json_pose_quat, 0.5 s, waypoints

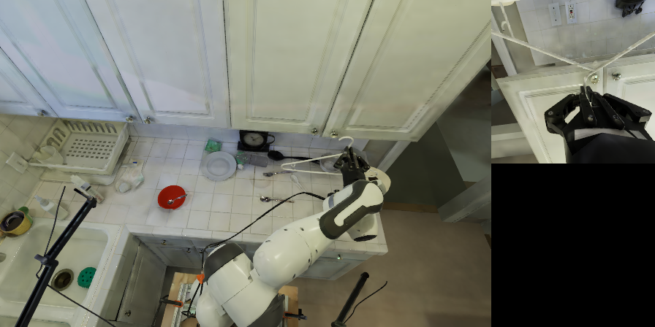R 528 -399 517, 100 2 -2, -2 99 14, 7. Camera -102 -74 1291, 56 6 -82, 11 -99 0
{"arm": {"position": [0.528, -0.399, 0.517], "rotation": [0.699, 0.041, 0.712, 0.056], "gripper": 0.007}}

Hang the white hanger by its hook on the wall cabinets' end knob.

{"arm": {"position": [0.591, -0.401, 0.510], "rotation": [0.705, 0.033, 0.707, 0.050], "gripper": 0.000}}
